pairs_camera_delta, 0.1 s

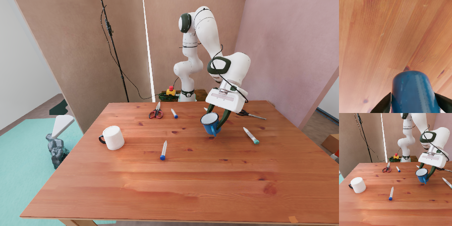R 211 57 650, -37 92 15, 38 29 -88, 79. Camera 490, -4 -83 -55

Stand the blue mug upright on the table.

position x=+8 y=-4 z=+7 rotation rx=-1.1 ry=-9.3 rz=+3.4 grip=-41
